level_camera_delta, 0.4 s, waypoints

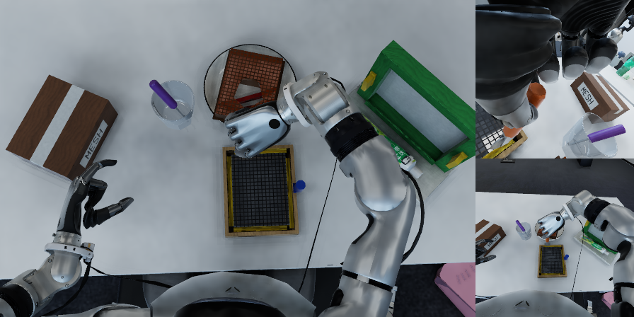R 15 812 252, -19 96 23, 77 0 63, 16, tips 8 -78 134, 6 -107 134, 13 -74 87, 27 -78 83, 40 -81 75. L -195 822 170, 87 26 42, -41 -11 91, 57, tips -9 61 136, -10 133 133, 5 79 82, 19 82 79, 34 82 75. Camera 947, 0 97 25, 100 0 0

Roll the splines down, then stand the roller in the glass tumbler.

R501503502501499499484t500500500i500500500 L500500500500500500503i500499500
